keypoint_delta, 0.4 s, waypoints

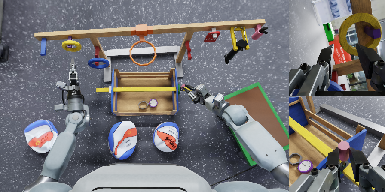R 204 990 291, -62 50 60, 70 0 72, 15. L -350 873 384, -12 -5 99, 26 -97 -1, 34. Camera 1213, -1 97 24, 100 1 0

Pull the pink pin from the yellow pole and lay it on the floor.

R500486501508500509491500491 L500500500502496500500504500
